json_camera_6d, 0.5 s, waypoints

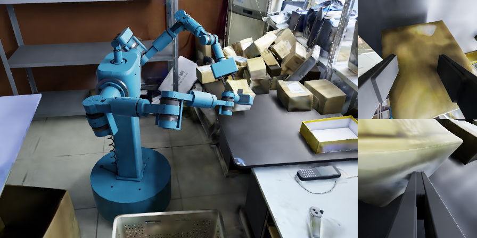R 342 -95 1694, 41 5 91, 91 10 -41, 0. L 301 -191 1829, 31 94 -11, 95 -32 -2, 49. Camera 992, 0 -83 -56
{"right": {"position": [0.342, -0.095, 1.694], "rotation": [0.113, -0.994, 0.002, 0.905, 0.102, -0.412], "gripper": 0.000}, "left": {"position": [0.301, -0.191, 1.829], "rotation": [0.055, 0.101, 0.993, 0.948, -0.319, -0.020], "gripper": 0.049}}

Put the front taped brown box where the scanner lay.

{"right": {"position": [0.339, -0.023, 1.591], "rotation": [0.136, -0.991, -0.009, 0.884, 0.126, -0.450], "gripper": 0.000}, "left": {"position": [0.307, -0.118, 1.727], "rotation": [0.120, 0.204, 0.972, 0.954, -0.295, -0.056], "gripper": 0.049}}
